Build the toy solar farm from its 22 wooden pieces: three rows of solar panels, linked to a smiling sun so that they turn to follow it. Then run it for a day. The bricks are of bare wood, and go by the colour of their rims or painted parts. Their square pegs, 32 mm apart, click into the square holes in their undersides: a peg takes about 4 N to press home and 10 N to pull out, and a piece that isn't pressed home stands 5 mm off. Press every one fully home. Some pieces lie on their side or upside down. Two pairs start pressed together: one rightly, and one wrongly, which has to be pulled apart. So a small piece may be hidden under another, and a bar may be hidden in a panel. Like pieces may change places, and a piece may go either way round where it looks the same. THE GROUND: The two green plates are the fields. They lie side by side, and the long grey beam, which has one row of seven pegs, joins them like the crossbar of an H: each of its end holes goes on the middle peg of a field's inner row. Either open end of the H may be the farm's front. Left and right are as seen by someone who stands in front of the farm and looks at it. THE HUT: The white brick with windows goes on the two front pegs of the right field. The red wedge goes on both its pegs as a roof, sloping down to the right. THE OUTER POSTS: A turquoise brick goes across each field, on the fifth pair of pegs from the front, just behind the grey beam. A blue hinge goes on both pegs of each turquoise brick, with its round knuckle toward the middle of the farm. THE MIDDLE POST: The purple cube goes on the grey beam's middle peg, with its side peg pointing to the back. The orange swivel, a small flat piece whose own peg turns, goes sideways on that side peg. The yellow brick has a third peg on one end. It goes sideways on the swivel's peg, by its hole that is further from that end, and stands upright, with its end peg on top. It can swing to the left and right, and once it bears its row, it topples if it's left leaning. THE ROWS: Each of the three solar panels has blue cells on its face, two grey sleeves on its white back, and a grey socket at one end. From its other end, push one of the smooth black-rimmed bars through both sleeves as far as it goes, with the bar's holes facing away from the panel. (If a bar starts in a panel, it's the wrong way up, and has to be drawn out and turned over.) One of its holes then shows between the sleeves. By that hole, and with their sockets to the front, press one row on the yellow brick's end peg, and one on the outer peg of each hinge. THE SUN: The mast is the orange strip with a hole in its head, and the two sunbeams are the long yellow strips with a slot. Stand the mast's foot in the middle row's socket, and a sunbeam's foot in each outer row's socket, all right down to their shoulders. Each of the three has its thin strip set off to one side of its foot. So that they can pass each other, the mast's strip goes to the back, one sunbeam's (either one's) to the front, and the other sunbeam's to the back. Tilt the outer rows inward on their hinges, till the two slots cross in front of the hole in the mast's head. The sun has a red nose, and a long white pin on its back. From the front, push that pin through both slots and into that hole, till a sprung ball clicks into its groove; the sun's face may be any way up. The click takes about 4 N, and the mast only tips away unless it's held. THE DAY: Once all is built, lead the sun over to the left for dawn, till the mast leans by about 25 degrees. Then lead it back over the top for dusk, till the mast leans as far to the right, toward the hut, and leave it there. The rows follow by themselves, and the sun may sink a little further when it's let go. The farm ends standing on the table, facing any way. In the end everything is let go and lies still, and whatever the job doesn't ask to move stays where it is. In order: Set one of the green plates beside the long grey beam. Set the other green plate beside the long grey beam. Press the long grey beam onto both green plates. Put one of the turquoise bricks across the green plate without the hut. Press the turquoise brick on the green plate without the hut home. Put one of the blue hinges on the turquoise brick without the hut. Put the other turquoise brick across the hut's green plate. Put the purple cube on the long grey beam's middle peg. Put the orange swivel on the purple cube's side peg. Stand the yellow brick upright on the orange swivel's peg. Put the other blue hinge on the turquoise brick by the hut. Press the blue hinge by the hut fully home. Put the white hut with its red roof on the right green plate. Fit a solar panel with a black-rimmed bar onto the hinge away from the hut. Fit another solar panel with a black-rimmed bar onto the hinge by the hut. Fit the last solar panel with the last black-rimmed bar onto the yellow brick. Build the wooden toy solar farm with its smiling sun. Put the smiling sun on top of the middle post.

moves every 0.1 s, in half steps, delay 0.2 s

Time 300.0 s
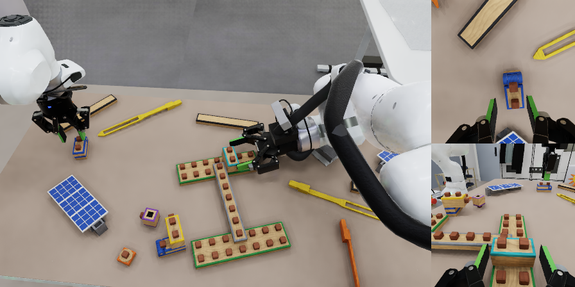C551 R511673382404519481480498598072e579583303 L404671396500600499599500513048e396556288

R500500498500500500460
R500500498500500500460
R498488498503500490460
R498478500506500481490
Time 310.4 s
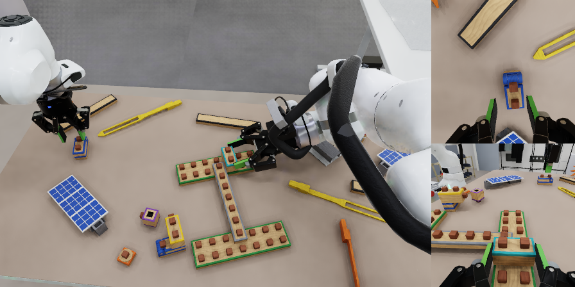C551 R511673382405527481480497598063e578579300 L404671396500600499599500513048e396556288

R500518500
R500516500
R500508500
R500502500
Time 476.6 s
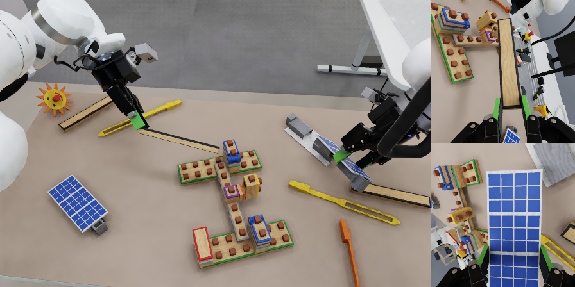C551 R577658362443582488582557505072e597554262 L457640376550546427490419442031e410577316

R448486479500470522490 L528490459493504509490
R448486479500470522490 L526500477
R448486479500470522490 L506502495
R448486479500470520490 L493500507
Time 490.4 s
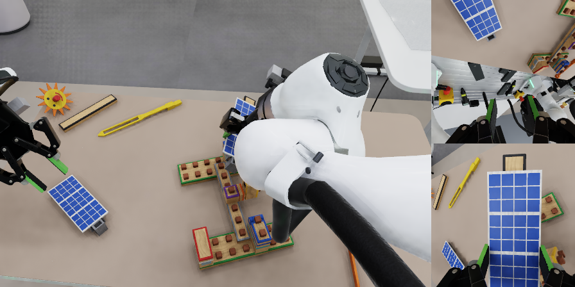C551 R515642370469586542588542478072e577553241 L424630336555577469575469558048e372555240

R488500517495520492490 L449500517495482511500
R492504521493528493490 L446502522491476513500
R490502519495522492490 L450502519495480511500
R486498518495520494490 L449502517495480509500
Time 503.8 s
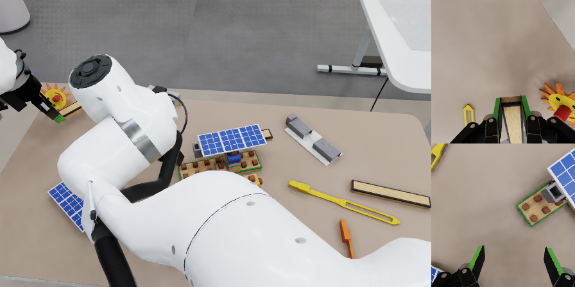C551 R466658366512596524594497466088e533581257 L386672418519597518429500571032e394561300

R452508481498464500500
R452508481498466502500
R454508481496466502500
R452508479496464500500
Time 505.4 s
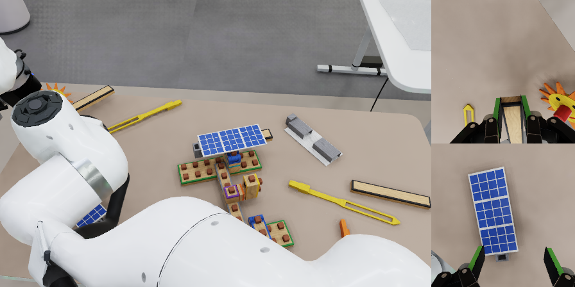C551 R429664348488598518579498561088e528588260 L386672418519597518429500571032e394561300

R488508499498494500500
R488512497498494500500
R486514497498494500500
R488512501498494500500
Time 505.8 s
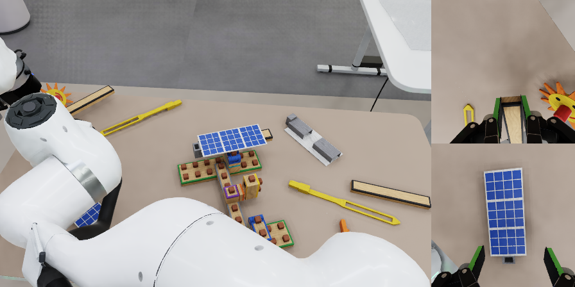C551 R425666346486598516573499568088e527590262 L386672418519597518429500571032e394561300

R488510501
R488512499498496500500
R488510497500494500500
R494506501e494510497
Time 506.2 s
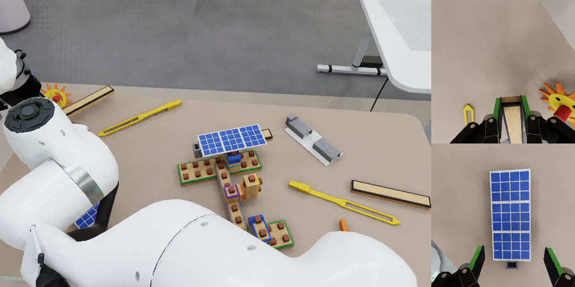C551 R423668346486598515570499571088e526592263 L386672418519597518429500571032e394561300

hold
hold
hold
hold
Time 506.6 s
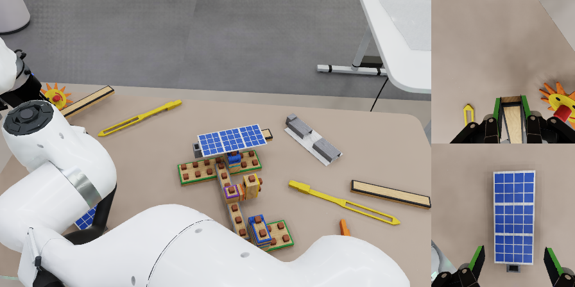C551 R422669345485598515569499572088e525594262 L386672418519597518429500571032e394561300

hold
hold
hold
hold
hold
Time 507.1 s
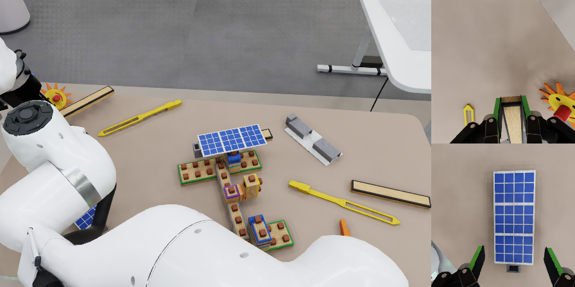C551 R422669346485598515569499572088e525595263 L386672418519597518429500571032e394561300

R496526504
R491550509
R489556511
R491538507
R494514501
R496512500
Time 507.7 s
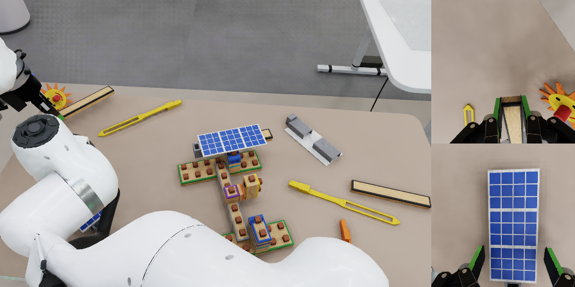C551 R421679347486598515569499572088e523599264 L386672418519597518429500571032e394561300

R496512502
R496508502
R496500500500500502492
R498500500500500502492
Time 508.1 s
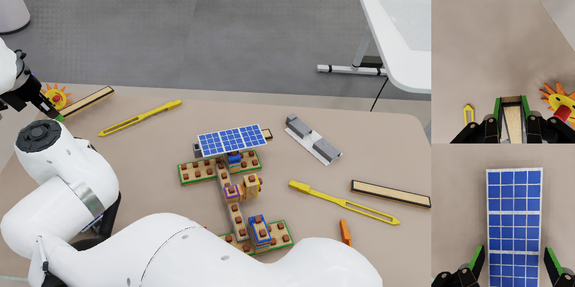C551 R420681347486598515569499572088e523601265 L386672418519597518429500571032e394561300

R500502500500500502460
R500502500500500502460
R500500498500500500460e495502492
R500498498500500500460e495504492
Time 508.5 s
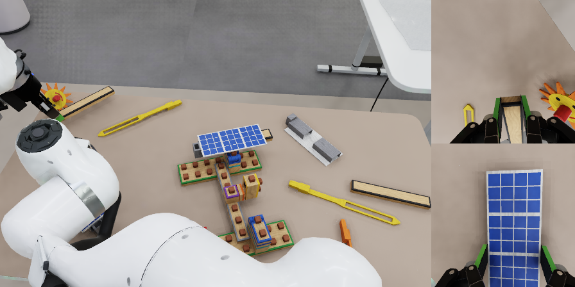C551 R420681348485598515569500572074e523601265 L386672418519597518429500571032e394561300

R500492498500500500460
R500484502500500500460
R502450504
R502418500
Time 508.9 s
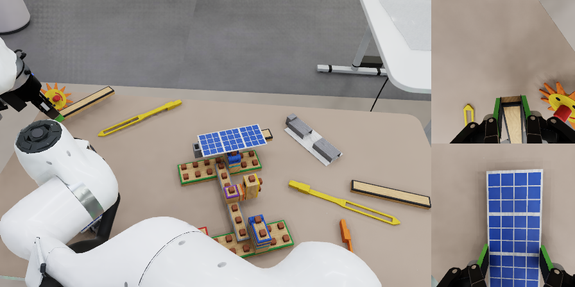C551 R419681347484598515569500572072e522600264 L386672418519597518429500571032e394561300

R504440498
R504486498
R500518502
R496506500
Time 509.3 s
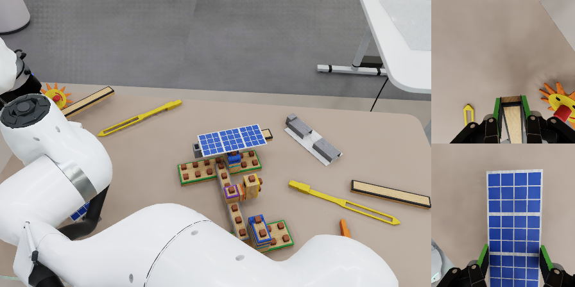C551 R420668347485598514569500573072e524597264 L386672418519597518429500571032e394561300

R500492500
R502496500
hold
hold
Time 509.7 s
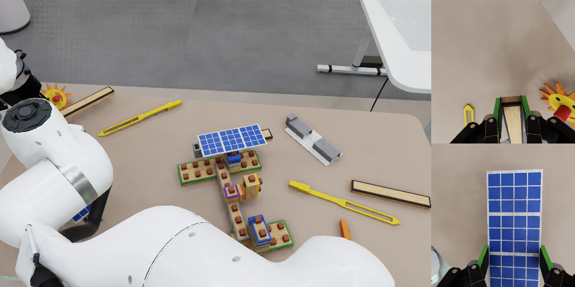C551 R420670348485598515569500572072e524598264 L386672418519597518429500571032e394561300

hold
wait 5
R528492497 L506472497500510500490
R556486494500498502490 L511444493500518500490
R573482490500496502490 L515424490500522498490
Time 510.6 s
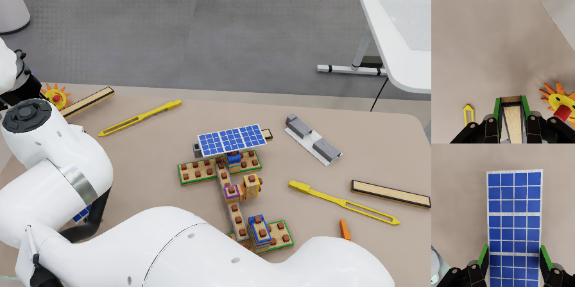C551 R420670347485598515569500572072e525596263 L386672418519597518430500572032e394561299

R571484487 L511432491500522500490
R567488489502496500490 L512440495498522500490
R567486491 L512438495498522500490
R569484489500496500490 L512432495498522498490
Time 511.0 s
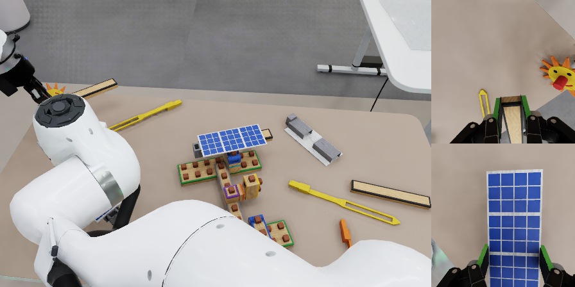C551 R434666346484598515567500574072e531583257 L389657416522596515442500582032e392558294

R567484489 L509434491500522500490
R565486489502496502490 L511436491500522500490
R567486489e546456475 L515436492498522500490
R569486487500496500490e548460477 L529444487498522500490
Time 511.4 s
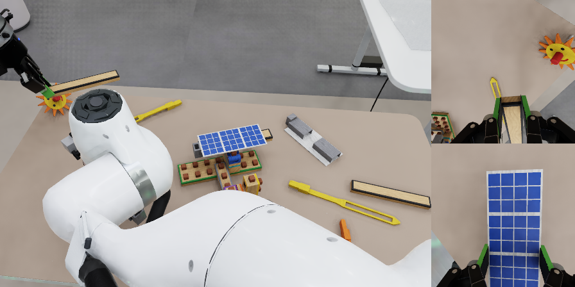C551 R447663345483597515566500575072e540573253 L391643415524596512457500590032e391557291

R565484487500494500490 L538450482498522500490
R563484490 L550466475500522500490
R569486491500496502490 L551474473500522500490
R567486487 L555484470500522500490
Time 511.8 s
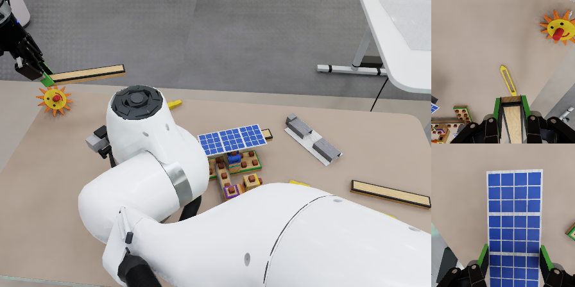C551 R461660344482597515564500577072e550564249 L398632412526596507472500596032e391555288

R565484489502496500490 L559488468498522500490
R565484487 L557492468500522500490
R563484488502496500490 L557496470500522500490
R565484489500494502490 L559500470500520500490
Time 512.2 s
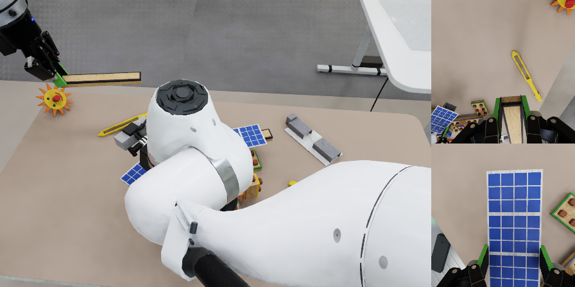C551 R475656343481597515562500579072e565557251 L411628406526596503489500599032e392554284

R565484491 L559498470500520500490
R565484489500496502490 L559498470500522500490
R565484489e621506540 L557500468500522500490
R565484489502496500490e613512529 L557504470500522500490
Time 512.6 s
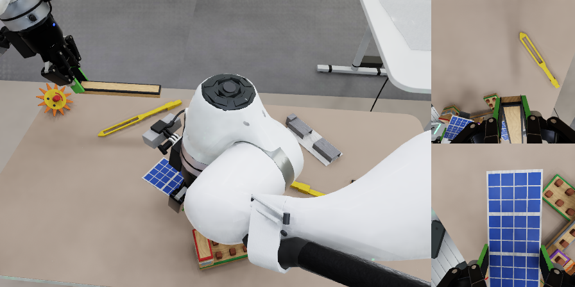C551 R489653341479597515560501580072e586553257 L424628399527596499505500600032e393553281

R565482489 L559504468500522500490
R563482490502496500490 L557506470498522500490
R563482490 L557508470498522500490
R565482489502496502490 L555512472500522500490
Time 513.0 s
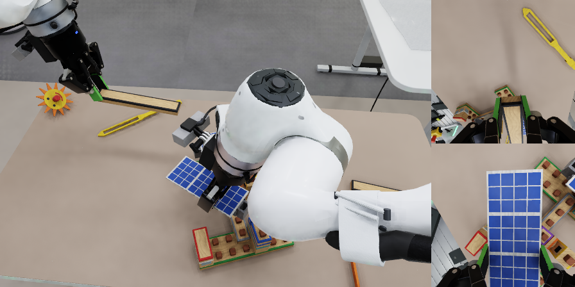C551 R503650340479597515558500582072e608555262 L436628392526596494521500598032e394553279

R567482491 L555516472500522500490
R567482489502496500490 L552528475500520500490
R565482491 L548536477500520498490
R538486494 L527526489500512498490
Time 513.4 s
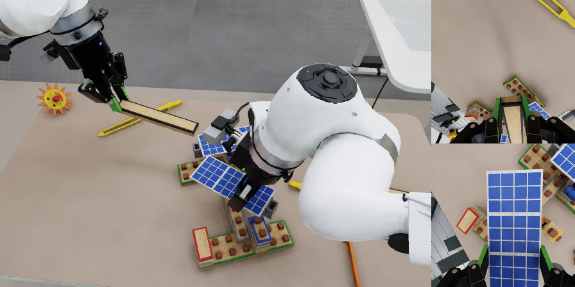C551 R517647338478596515556501583072e624559259 L448631386525596489537501593032e396553279

R534490495502496502490e543520490 L519526494500510498490
R534490495e541522490 L519526492500514500490
R544488494 L527536489500514500490
R530490497 L518522496502508500490
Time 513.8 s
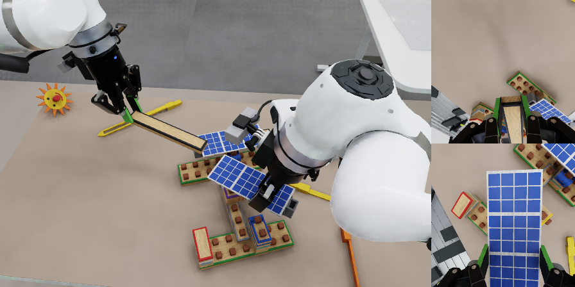C551 R525645337477596514554500584072e633563256 L454637383524596487547501588032e397553280

R506496497 L512506495
R496498498 L513502491
L519506488500502500490
R500496502 L515506492
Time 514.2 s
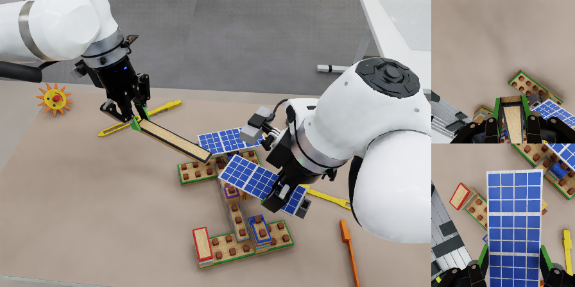C551 R530644336476596514554501584072e638565254 L458641381523596486551500586032e399554281

R500496502 L512504495500502500490
L512504495
L513504493500502500490
L512504495
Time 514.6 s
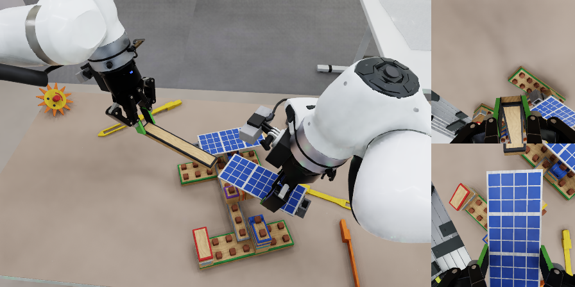C551 R530644337477596515554500584072e638565254 L461642379523596486553500585032e399554280

L506502497
hold
hold
hold
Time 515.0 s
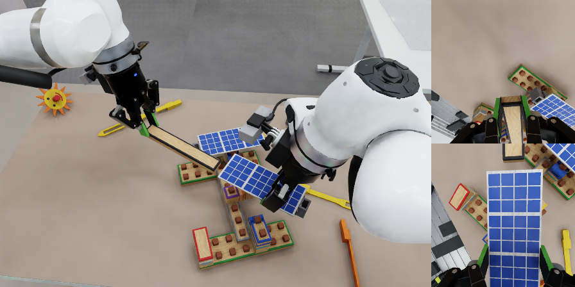C551 R530644337477596515554500584072e638565254 L462642378522596486553500585032e399554280

L510502497493502491490
L519502494488504483490
L519502494491502489490
L517500494
L513496493
L506498495
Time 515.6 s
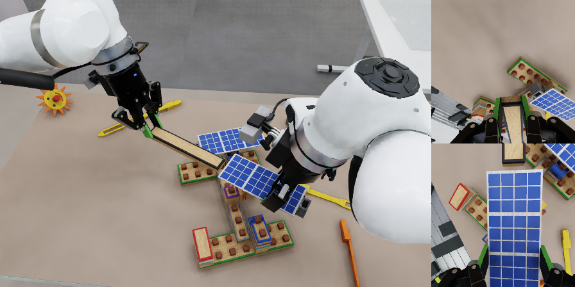C551 R530644337477596515554500584072e638565254 L465643377529594481554501584032e400554282

L502500498
L506500495
L510500495
L511500493
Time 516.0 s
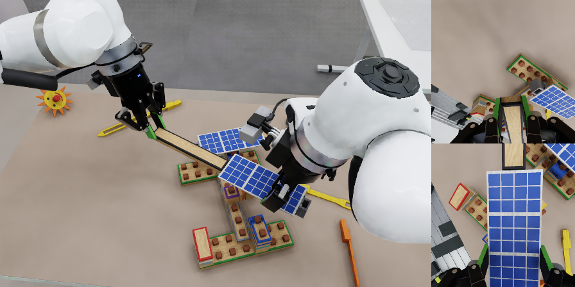C551 R530644337477596515554500584072e638565254 L467643376529594480554501584032e400554282

L513500491
L508500495
hold
hold
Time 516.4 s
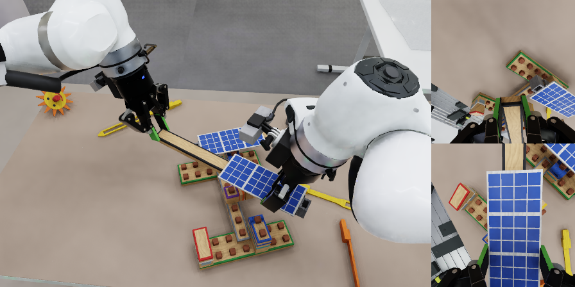C551 R530644337477596515554500584072e638565254 L469643375529594481554501584032e400554281

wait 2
L521500486
L542500474
L558500462
L555500464
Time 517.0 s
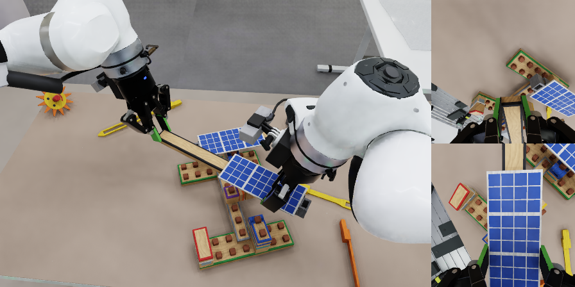C551 R530644337477596515554500584072e638565254 L472643373529594480554501584032e401554281

L549498467
L551498467
L541498472
L532500479
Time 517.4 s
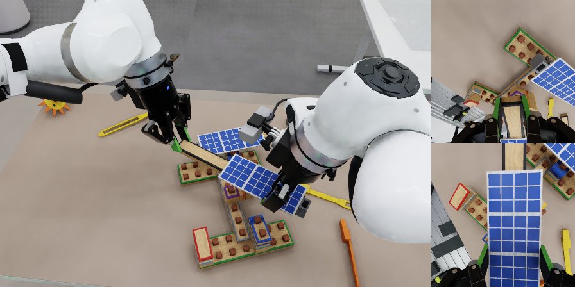C551 R530644337477596515554500584072e638565254 L483643366529594481554501584032e402554279

L519500488
L517500488
L532500481
L544500473
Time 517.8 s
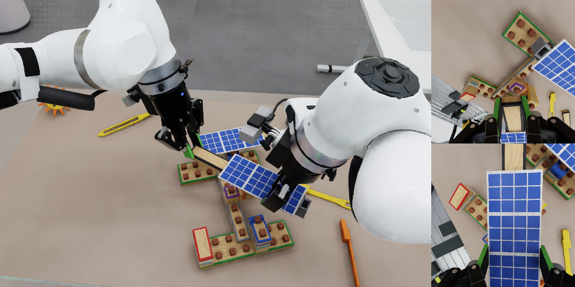C551 R530644337477596515554500584072e638565254 L489642362529594481554501584032e403554278

L534500478
L525500485
L521500488
L526500483
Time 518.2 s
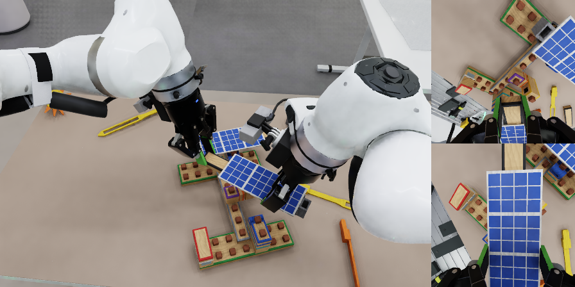C551 R530644337477596515554500584072e638565254 L496642357529594481554501584032e404554278

L523500486
L513500493
L513500493
L515500490
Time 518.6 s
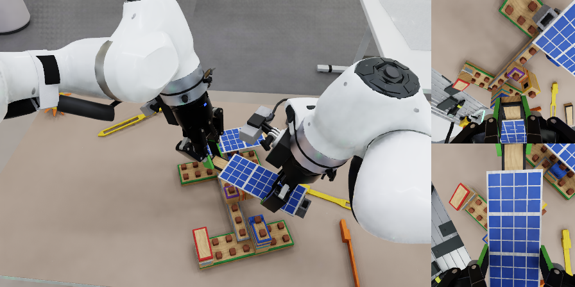C551 R530644337477596515554500584072e638565254 L500642355529594481554501584032e405554278

L515500490
L513500493
L511500493
L510500495
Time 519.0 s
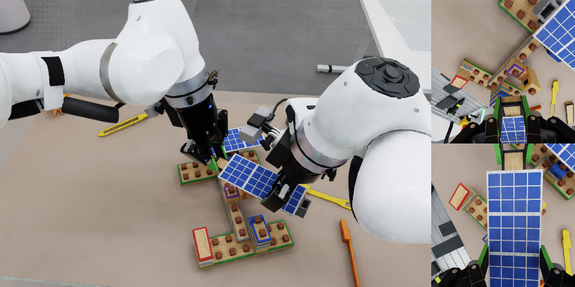C551 R530644337477596515554500584072e638565254 L502642353529594481554500584032e406554278

L506500495
L506500495
L506500495
L506500495
L506500495
L506500495
L506500495
L506500497
L504500498
L504500498
L504498496
L504498496
L502498498500500498514
L500498500500500498509
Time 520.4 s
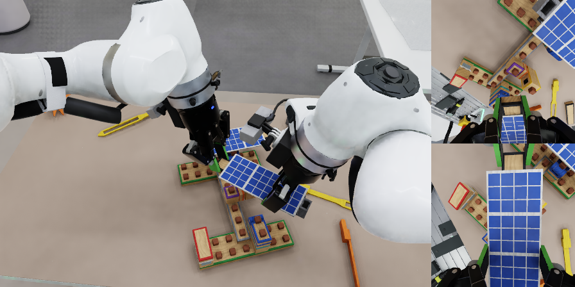C551 R530644337477596515554500584072e638565254 L503642353529594481554501584032e406554278

L500500500500500498509
hold
R502502498 L491496507
L489490507
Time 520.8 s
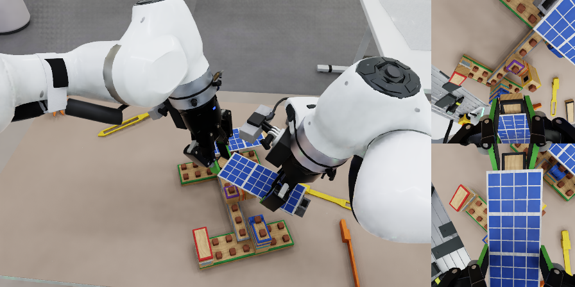C551 R530643337476596515554500584072e638565254 L504642352530594480554501584040e406554278

L483476510
L479466512
L478456516
L476452517
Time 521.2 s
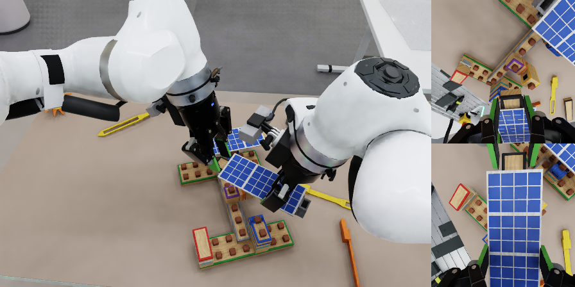C551 R530644337477596515554500584072e638565254 L503639353530593481554500584040e405554277

R498502496496516498490 L481472512
R495504492492532497490 L486492505
R493506491492536497490 L492506505
R493504491492536497490 L495504507
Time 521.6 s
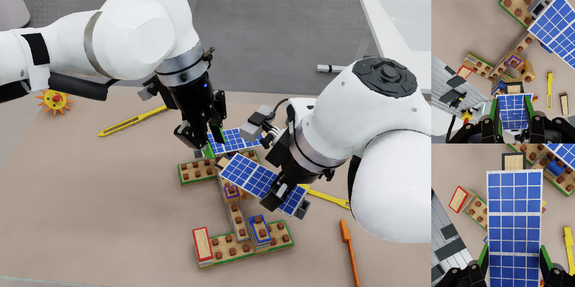C551 R530644336478597515561502579072e637564254 L500631354530593480554500584040e403553276

R497504492492536497490 L495502507
R497502490494536497490 L493502507
R495504490494536497490 L495502507
R497506490494536499490 L496500502
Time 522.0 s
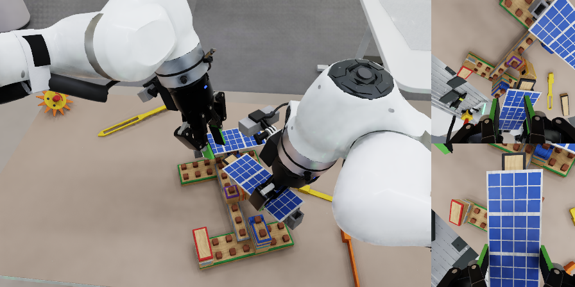C551 R528645334485598514581504559072e630560252 L500632354530593480554500584040e403553276

R495504492496536498490
R495502492496538496490
R495504490496538496490
R495504492496536496490
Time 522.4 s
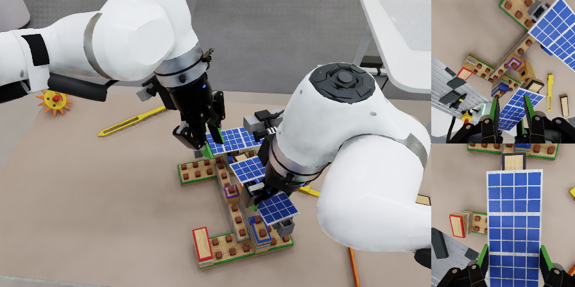C551 R527646332490599513594505534072e625558250 L500632355529594481554500584040e403553277

R495504490498536496490
R495504492498538496490
R493504493498538496490e480494502
R497506492498536496490e482496504
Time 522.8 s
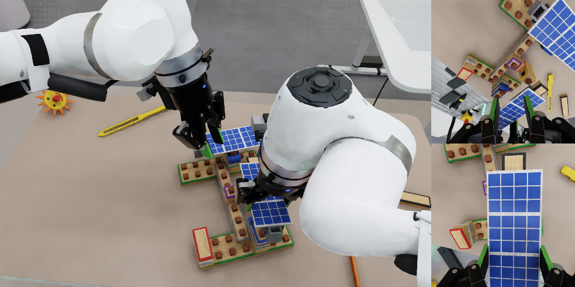C551 R526647331496599512600503506072e619555249 L500632355529594481554500584040e403553277

R497504490498536496490
R495504492500538496490
R493504493500538496490
R495504492502536496490
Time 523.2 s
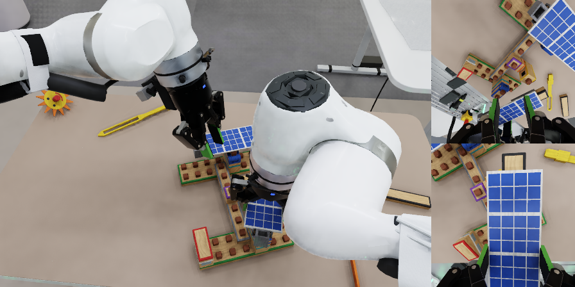C551 R525648329502599511597500478072e615554250 L500632355529594481554500584040e403553276

R497504490502536496490
R495504490502538496490
R495506492502538496490e483498512
R495506494501536494490e485498514
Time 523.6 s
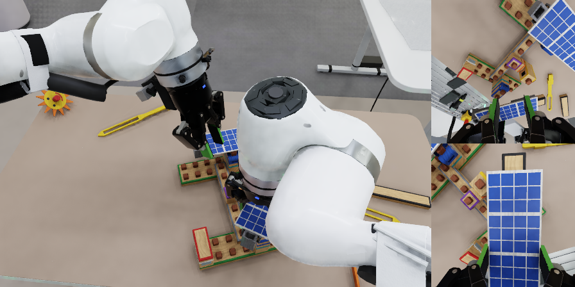C551 R523649327508599510587498451072e610553249 L500632355529594481554500584040e403553276

R497504492501536494490
R495504494504538496490
R493506493506536495490
R497508492506536495490
